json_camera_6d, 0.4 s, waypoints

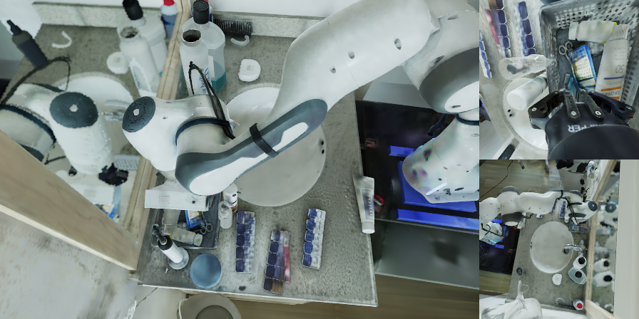R -88 85 797, 23 47 85, -96 -1 27, 16. Camera 788, 0 -46 -89
{"arm": {"position": [-0.088, 0.085, 0.797], "rotation": [-0.134, 0.881, -0.453, -0.964, -0.010, 0.267], "gripper": 0.016}}

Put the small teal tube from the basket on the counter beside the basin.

{"arm": {"position": [-0.088, 0.091, 0.809], "rotation": [-0.136, 0.880, -0.455, -0.964, -0.011, 0.265], "gripper": 0.016}}
